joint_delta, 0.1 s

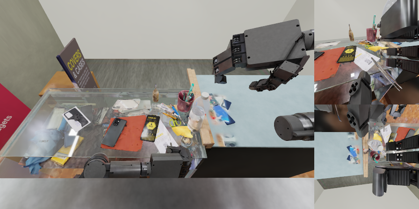R joints -39 82 -98 125 77 -97 151, 385 -253 361, 20 -16 -97, -63 -78 0, 61, tips -59 -57 143, -75 -126 141, -52 -147 140, -6 -90 64. L joints -85 -90 -48 106 -53 -51 -63, 257 -46 56, 68 17 -71, 33 -94 10, 58, tips -58 78 132, -68 144 127, -46 169 130, -11 105 32. Torso joints 274. Base. Head 0 50. Camera 58 -1 632, 64 0 -77, 0 -100 0

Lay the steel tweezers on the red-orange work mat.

R500500500500500500500502t500500500r500500500 L436501525418429479608480t500507494i505487495m506487498r500500500 B500500500
